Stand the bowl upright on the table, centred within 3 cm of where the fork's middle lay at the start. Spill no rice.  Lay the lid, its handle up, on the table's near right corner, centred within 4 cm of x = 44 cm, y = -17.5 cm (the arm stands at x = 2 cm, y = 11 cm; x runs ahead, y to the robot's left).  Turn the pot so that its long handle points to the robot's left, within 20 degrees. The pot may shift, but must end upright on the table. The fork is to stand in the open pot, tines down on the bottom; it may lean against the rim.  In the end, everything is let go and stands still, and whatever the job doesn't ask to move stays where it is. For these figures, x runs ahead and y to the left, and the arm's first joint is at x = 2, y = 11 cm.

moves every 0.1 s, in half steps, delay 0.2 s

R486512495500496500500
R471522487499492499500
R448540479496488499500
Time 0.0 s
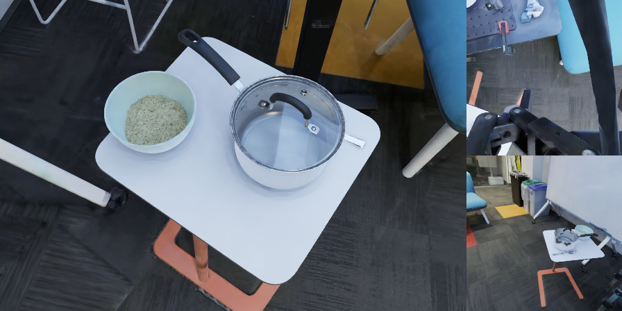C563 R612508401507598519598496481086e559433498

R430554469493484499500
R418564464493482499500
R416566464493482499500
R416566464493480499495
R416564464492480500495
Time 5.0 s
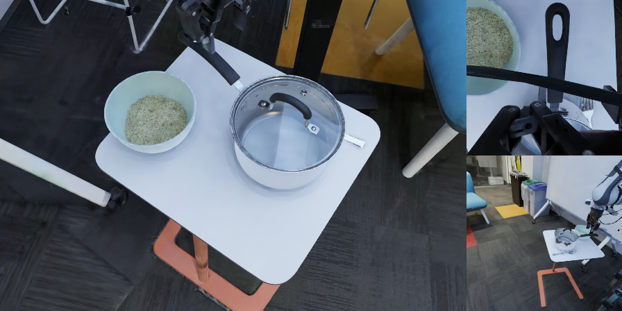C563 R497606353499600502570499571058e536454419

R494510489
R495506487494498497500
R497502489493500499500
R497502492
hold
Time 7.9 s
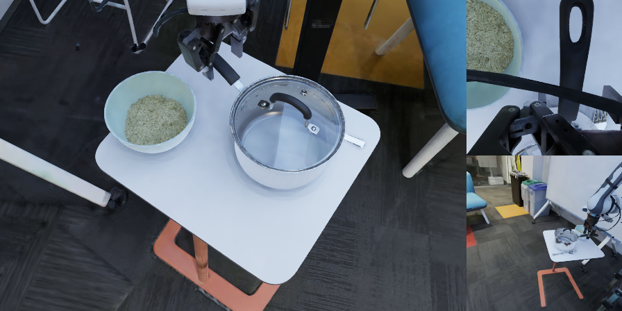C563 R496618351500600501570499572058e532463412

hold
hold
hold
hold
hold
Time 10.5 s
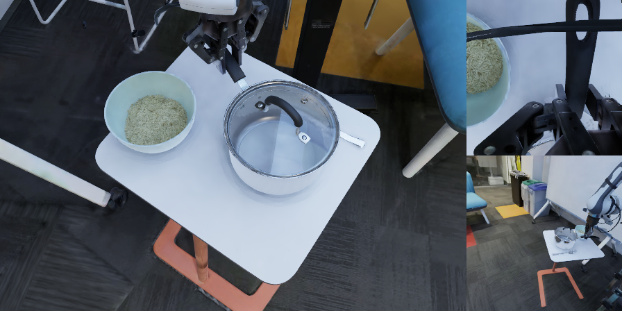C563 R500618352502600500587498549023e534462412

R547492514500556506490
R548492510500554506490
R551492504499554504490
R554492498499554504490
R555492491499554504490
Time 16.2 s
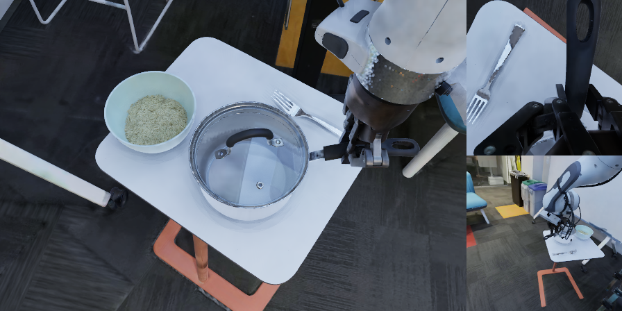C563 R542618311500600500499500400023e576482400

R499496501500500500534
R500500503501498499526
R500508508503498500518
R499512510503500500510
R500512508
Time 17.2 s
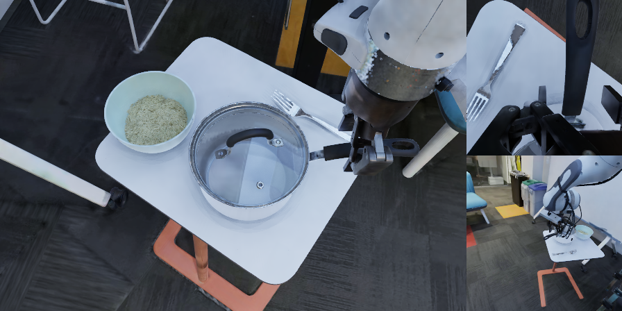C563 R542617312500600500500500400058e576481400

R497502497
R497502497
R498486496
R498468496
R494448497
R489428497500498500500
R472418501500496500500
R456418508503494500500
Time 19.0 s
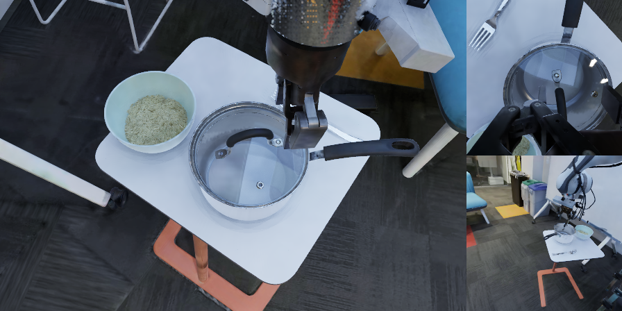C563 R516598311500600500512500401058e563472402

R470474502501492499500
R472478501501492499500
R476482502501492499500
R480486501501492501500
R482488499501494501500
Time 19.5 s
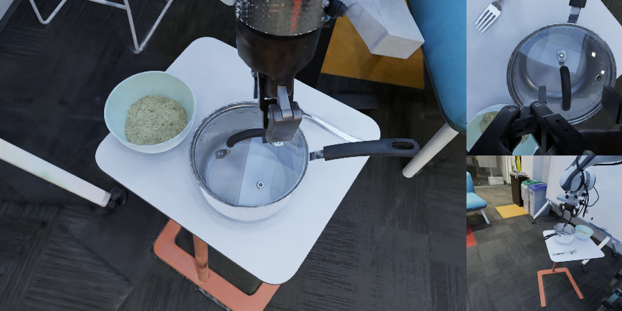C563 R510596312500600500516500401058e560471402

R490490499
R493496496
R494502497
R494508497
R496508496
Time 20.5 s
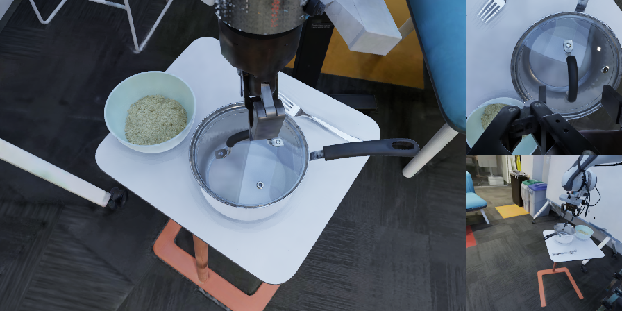C563 R507597313500600500517500401058e559472402

R498500496
hold
hold
hold
hold
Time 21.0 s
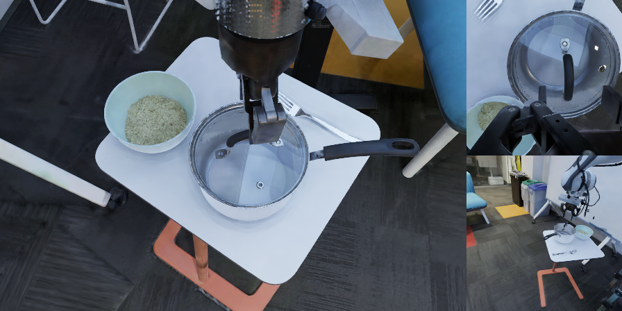C563 R507597312500600500518500402058e558473401

hold
R499514499500496500500
R496528499
R494538497500496500500
R493542496
R494538492
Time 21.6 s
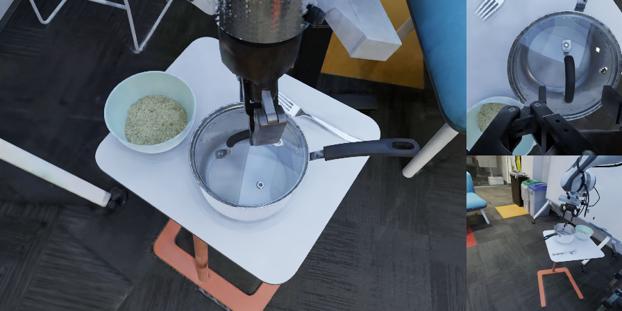C563 R507600312500600501520501402058e558474401

R495528490
R497522489
R497518489
R495520487493500502500
R495516487493500502500
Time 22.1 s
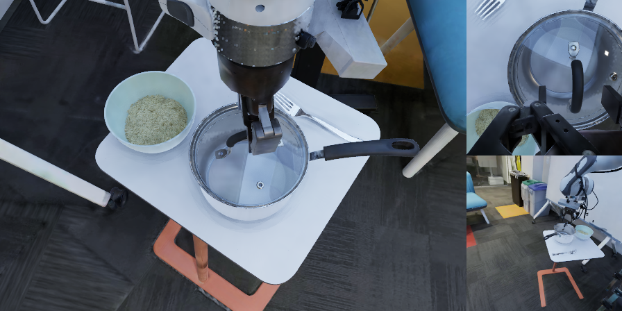C563 R507605313501600503521503402058e557477399

R495518487493500502500
R495518487493500502500
R495516487493500502500
R495512487493502502500
R495508487493502502500
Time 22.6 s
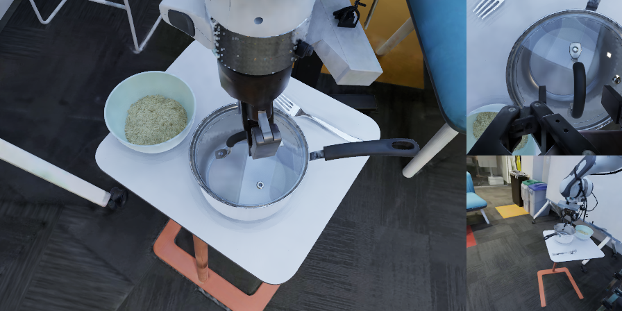C563 R506607313501600504521503402058e556479398

R495504487493502502500
R498504487493502502500
R498504487493502502500
R500504492493502502500
R500504494
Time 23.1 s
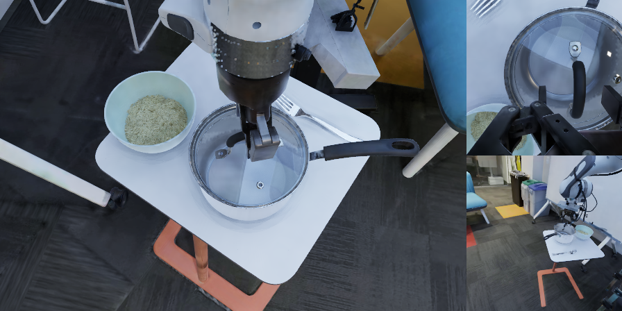C563 R506608312500600503522502402058e556479398

hold
hold
R503498506
R503498506
R503498506
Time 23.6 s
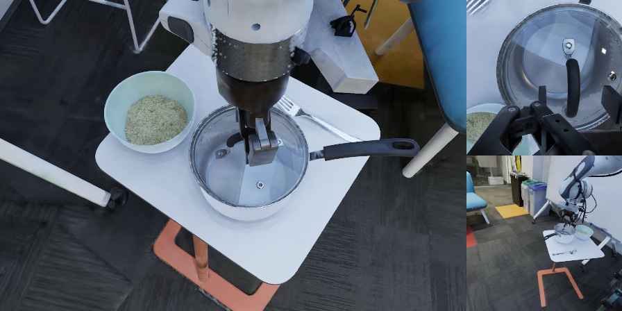C563 R506609311500600500521500402058e556480398

R503496506
R503496506
R503496503
R503494503
R504494501
R503494503
R503494503
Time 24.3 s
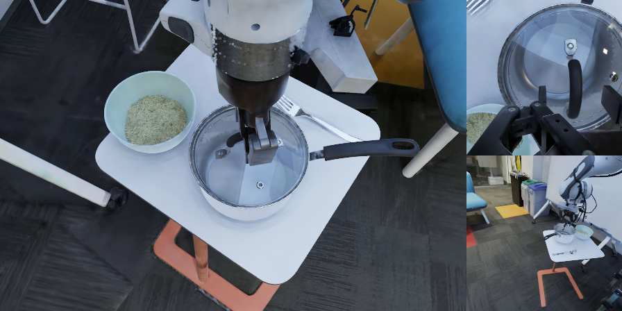C563 R506609311500600500521500402058e556480398

R500494503
R499496501
hold
hold
hold
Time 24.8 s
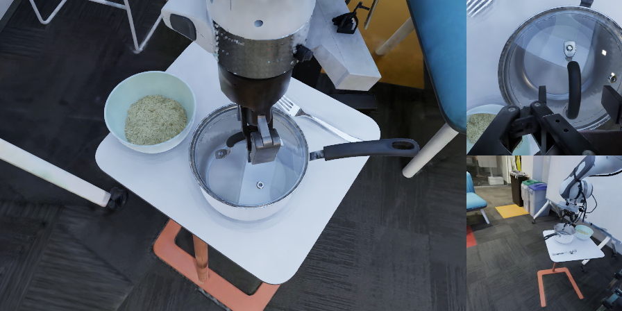C563 R506608311500600500521500402058e556479398

hold
R497500500500500500460
R497500500500500500460
R497500500500500500460
R499500501500500500460
R500502500500500500463
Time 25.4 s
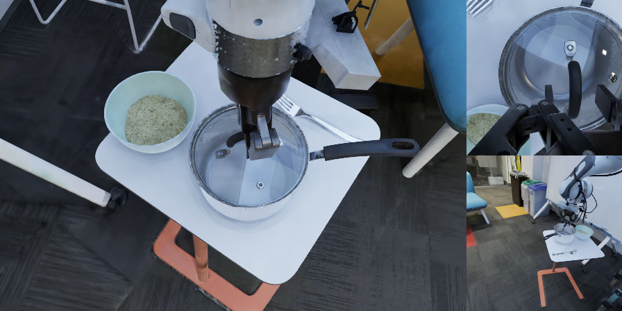C563 R506608311500600500521500402037e556479398

R500502500500500500472
R500500500500500500481
R500500500500500500487
R500500500500500500487
R500500500500500500487
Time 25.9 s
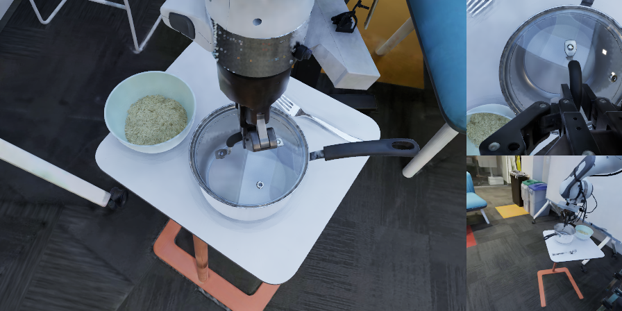C563 R506608311500600500521500402013e556478399

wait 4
R500490500
R500480500
R500456500
R500434500
R503436500
R503450503
R506466508
R503480511507498498490
R503486511507498498490
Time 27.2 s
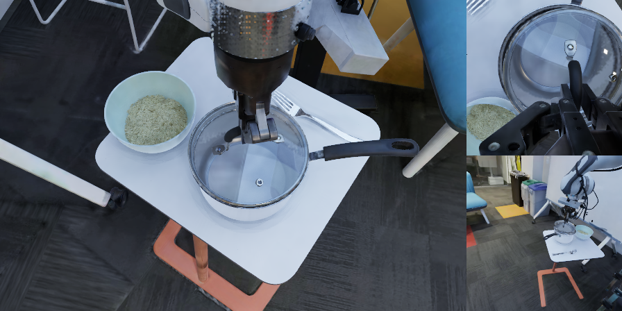C563 R506602310500600497520497402013e557475400

R502486510506498500490
R500486506
R500488503
R501492501
hold
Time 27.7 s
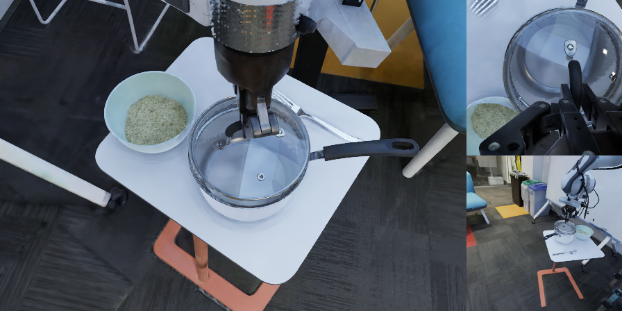C563 R506600311500600500521500402013e557474400

hold
hold
hold
hold
hold
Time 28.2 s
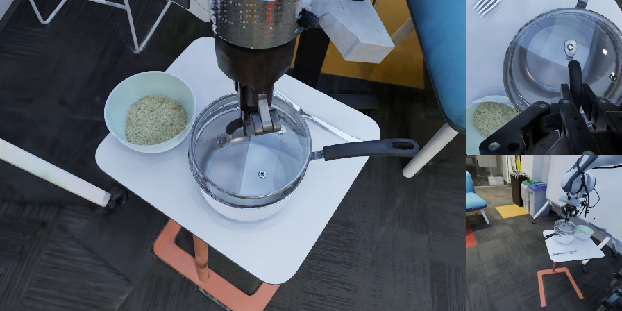C563 R506600311501600500521500402013e557474401

hold
hold
R500494511
R499488524
R501484551
R503478572
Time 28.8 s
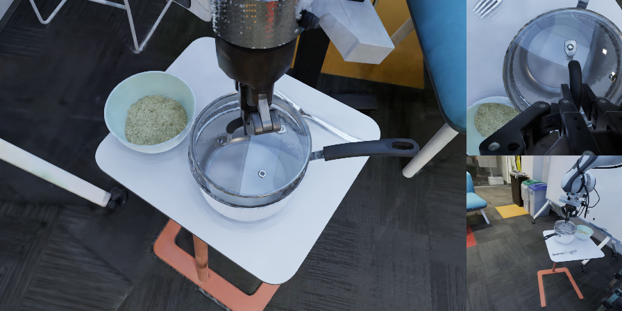C563 R506600313500600501520501402013e557472402

R505478588
R507478597
R509480602497494500490
R507482603496494502490
R506484602494494500490
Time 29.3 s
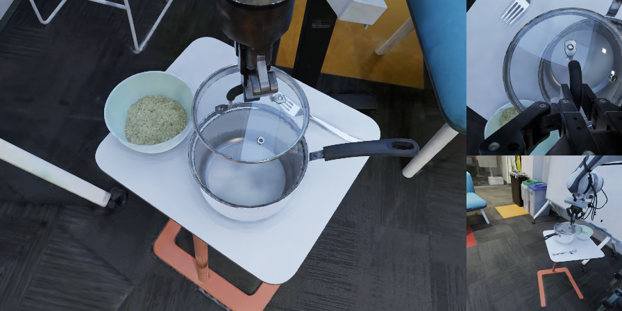C563 R506598327501600503518503402013e559464407

R504486600493494502490
R503490599493494502490
R500492596493496502490
R498496592493496502490
R495500589493496502490
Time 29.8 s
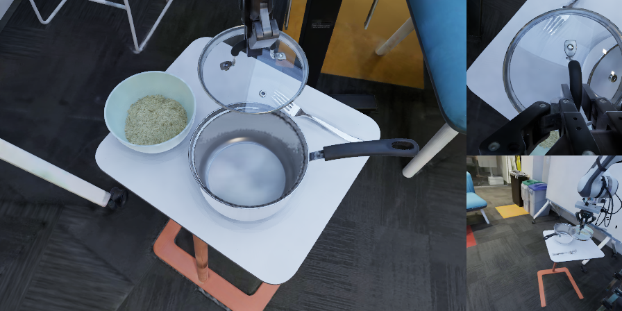C563 R508599347501600504519504402013e559455414

R488506585492496500490
R484512581492496500490
R474522571489498500490
R465530563489498500490
R450540544489498500490
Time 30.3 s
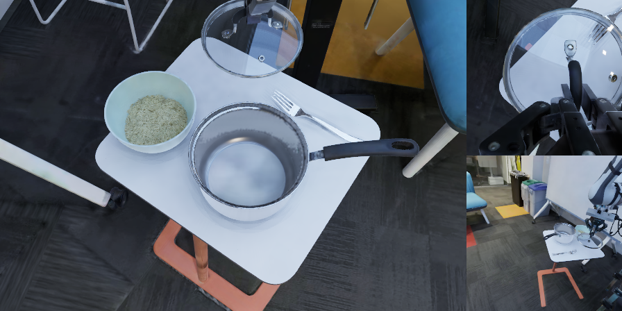C563 R507603366500600505520505402013e556451419

R437546529489498500490
R422554506490500502490
R413564493492500503490
R412570477493500504490
R417572466493500504490
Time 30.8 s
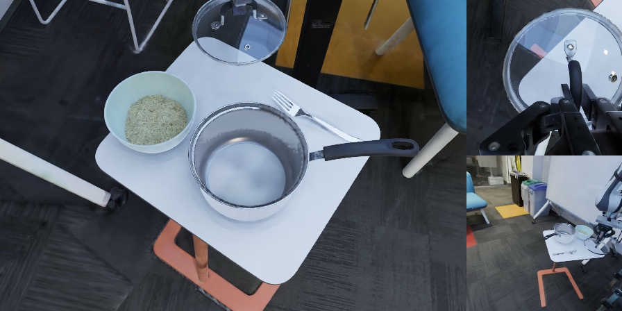C563 R500610376502600504521503402013e549453417

R430566464493500504490
R441562463493500504490
R452556466493500504490
R459552467493500504490
R464540471493500504490
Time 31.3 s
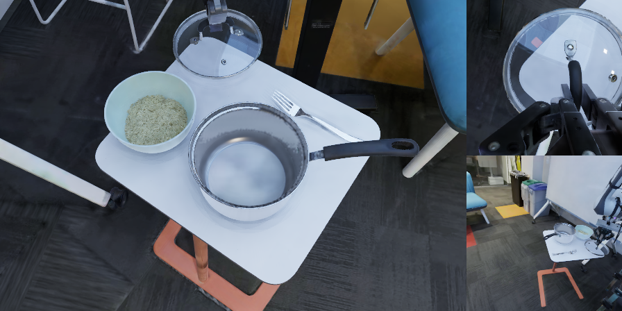C563 R491620374502600504521503402013e542460411

R468536475492500503490
R471534478492500503490
R474534478492500503490
R474528481493500504490
R474528481493500504490
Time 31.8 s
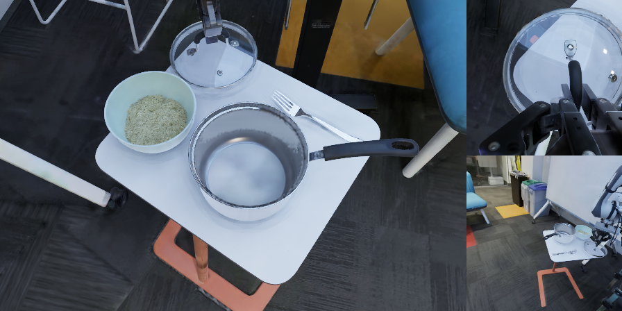C563 R490624373502600503521503402013e540465408

R477528481493500504490
R477528481494500503490
R475528482493500502490
R475524482493502502490
R477520484492502503490
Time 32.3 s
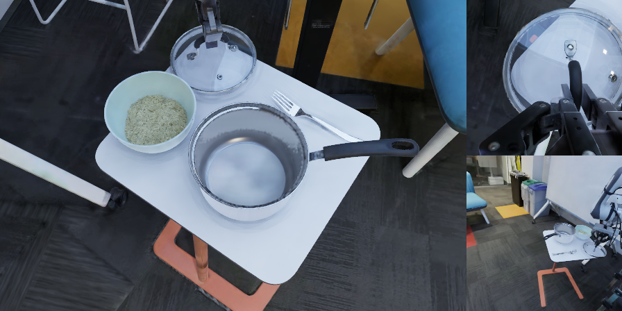C563 R490626373501600504522503402013e539467407

R477516484493502504490
R477514484493500504490
R478514485494500503490
R481514488
R486512492
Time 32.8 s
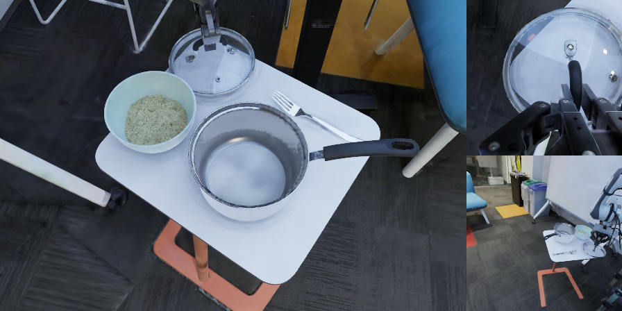C563 R489628372501600502521502402013e538468407

R491508495
R497502497
hold
R504498501
R504498501
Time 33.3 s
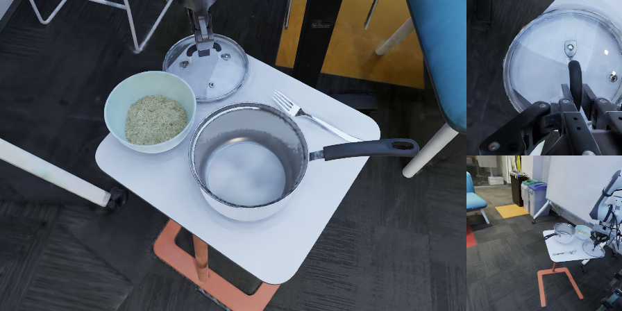C563 R486629370500600501521501402013e537470406

R504498501
R504498501
R504498501
R504498501
R504498501
R503498503
R503498503500500500533
R503498503500500500533
R503498503500500500532
R503498503500500500524
R503498503500500500515
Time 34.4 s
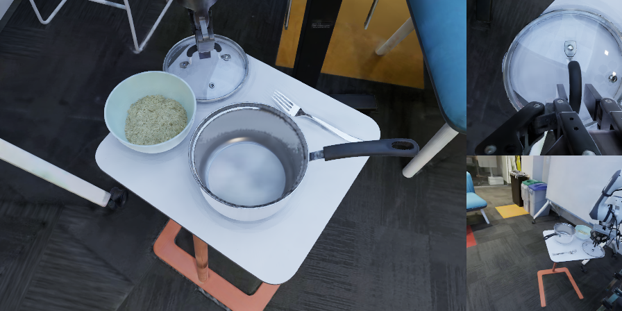C563 R486629370500600501521500402030e537470406

R502498504500500500507
R502498504
R502498504
hold
hold
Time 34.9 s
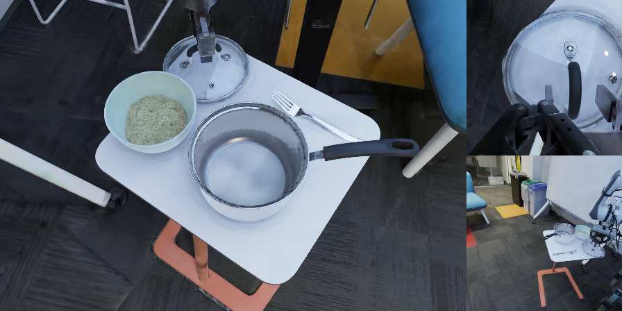C563 R487629370500600501521501402046e537470406

hold
hold
hold
R499482499
R499464499
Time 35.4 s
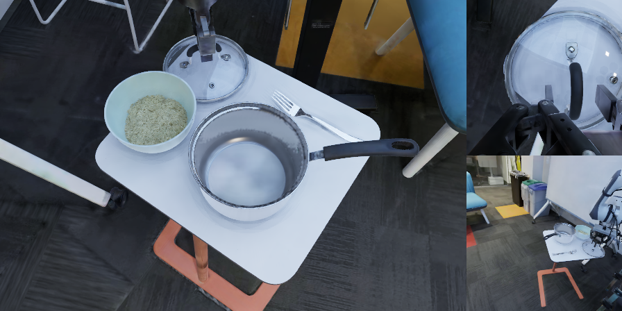C563 R487629371500600501521501402046e537469406

R506450497500504500500
R511440497
R534444491501516499500
R555452483504524496500
R573466475504532496500
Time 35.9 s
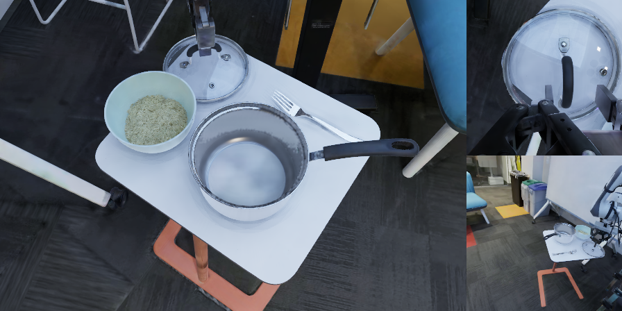C563 R487622369499600498519498402046e541465408

R583478471506536497500
R585488468506538497500
R584496467506538497500
R578500464506540497500
R574504463504540496500
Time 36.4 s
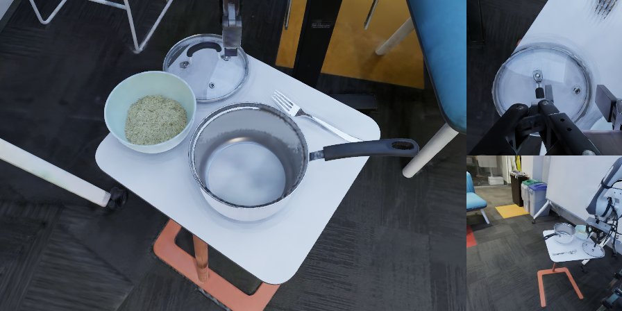C563 R503617362499600498500498400046e551461409

R570510458504540496500
R568516454506538497500
R567522450506538497500
R565530443504538498500
R562536440506538500495
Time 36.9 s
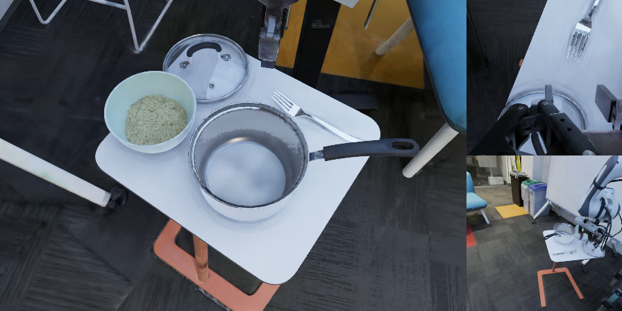C563 R519617355500600498478498403046e561462409

R561542439506538500495
R555544442506534500500
R548544446506532500500
R537542452506528500500
R517534464504520501500
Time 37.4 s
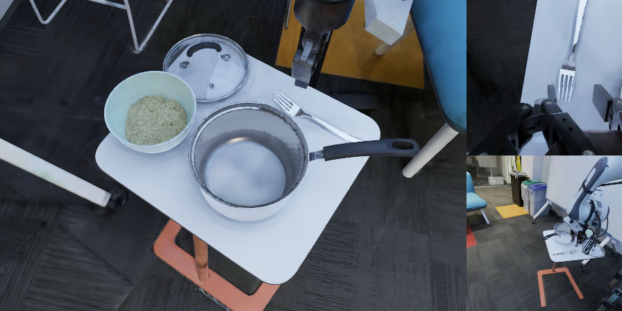C563 R533621347501600498458499409040e570466407

R510534469504516501500
R508532474506514500500
R508532474506514500500
R509532476506512500500
R508530477506510500500
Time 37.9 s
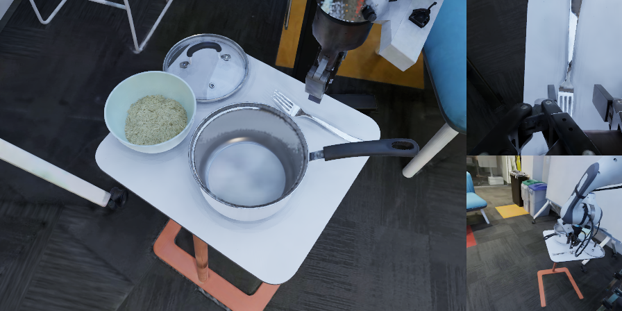C563 R537624343500600498450499413040e574470405

R505532480506508500500
R504534482506508500500
R504536484506506500500
R502534486506506500500
R501530487506506500500
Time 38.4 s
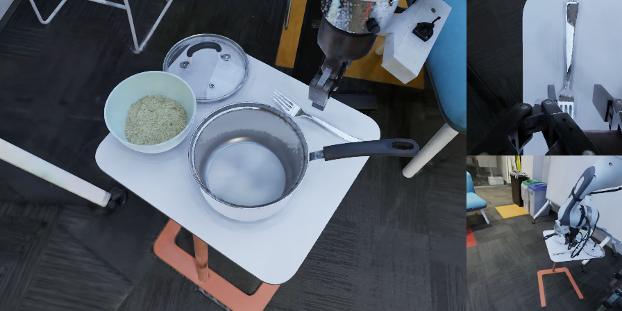C563 R539626341500600498447499415040e575472404

R501524487504504498500
R501522487
R503520489
R503518489
R498518490
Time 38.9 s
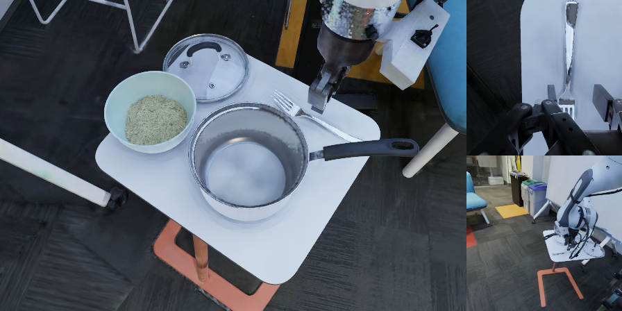C563 R539628341500600499447499415040e575474403

R496514493
R494508497
R496502499
hold
R501494501
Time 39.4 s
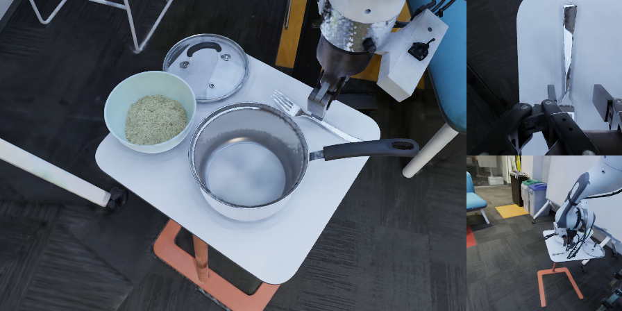C563 R539631339500600500446501416040e576477402

R501494501
R503494503
R503494503
R503496503
R503496503
R503496503
R502496504
R502496504
R500496503
R500496503
R499510504
R496524507501496501500
R496536507
R496544504
R496548502
R494548497
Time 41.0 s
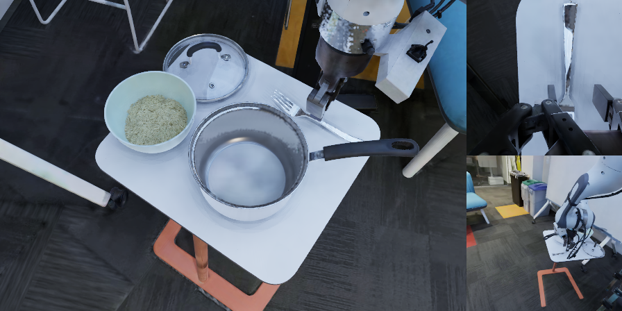C563 R539632340500600501446501416040e576478401

R493546490
R492542485
R492542482494498500500
R491540480494498500500
R491538480493498502500
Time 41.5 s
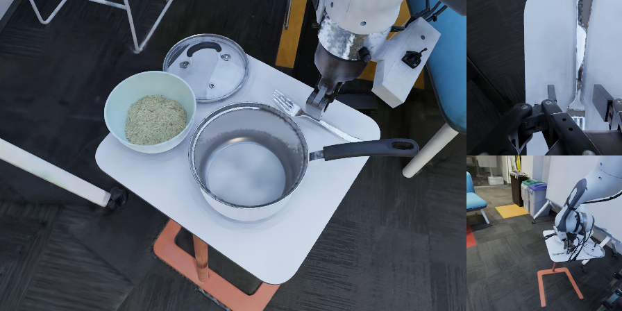C563 R539636342500600503446503416040e576480400

R490536482493498502500
R490532482493496502500
R491530483493496502500
R491526483493496502500
R491526483493496502500
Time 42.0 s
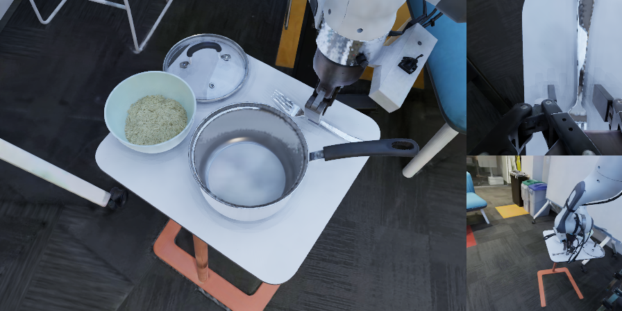C563 R539638342501600503446503416040e576482399

R491524483493496502500
R491524483493496502500
R491522486
R493518490
R496510493
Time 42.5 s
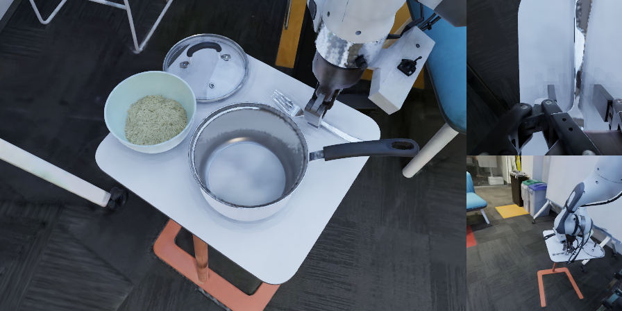C563 R539640341500600501447501415040e575483399

R501502496
R503496497
R503494500
R503494503
R502496504
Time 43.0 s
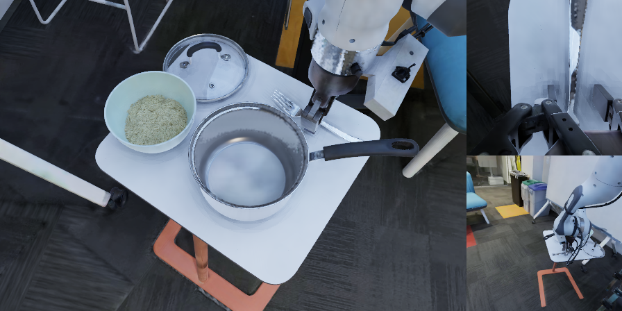C563 R538642340500600500447500415040e574485398

R502496504
R502496504
R502496504
R502496504
R502496504
R502496504501502499460
R502496504501502499460
R502496504501502499462
R502496504501500499471
R502496504501500499480
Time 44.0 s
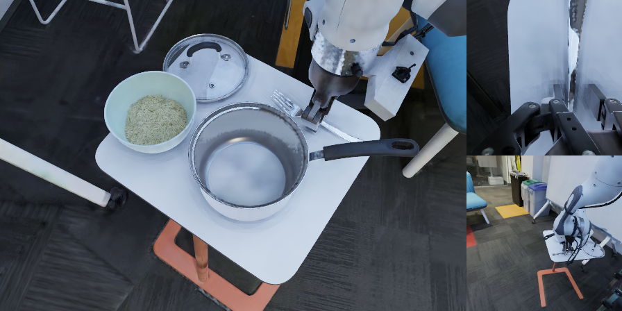C563 R538642340500600500447500415019e574485398

R502496504501500499489
R502496504501500499494
R503496503501500499494
R501496501500500500494
hold
